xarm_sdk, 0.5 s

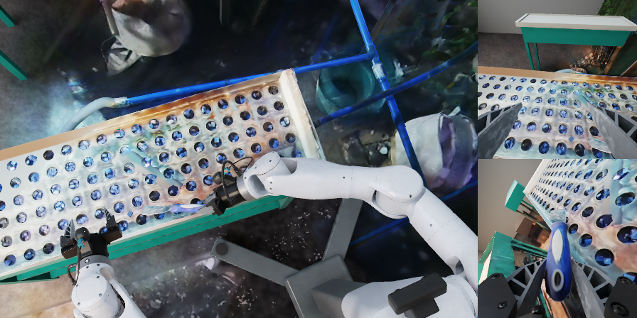R 436 330 108, 5 85 -53, 53 -47 -71, 30. L 501 589 265, 82 -1 -57, -1 -100 0, 83. Camera 251 293 1465, 20 -8 -98, -39 -92 0
right.set_servo_cartesian([436.1, 329.8, 108.2, -126.7, -28.0, 16.2])
right.set_gripper_position(305)
left.set_servo_cartesian([501.3, 588.9, 264.9, -179.9, -55.3, -0.9])
left.set_gripper_position(850)

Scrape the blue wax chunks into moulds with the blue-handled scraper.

right.set_servo_cartesian([418.0, 382.8, 115.4, -119.6, -11.8, -0.1])
right.set_gripper_position(0)
left.set_servo_cartesian([501.4, 588.8, 265.0, -179.8, -55.3, -0.9])
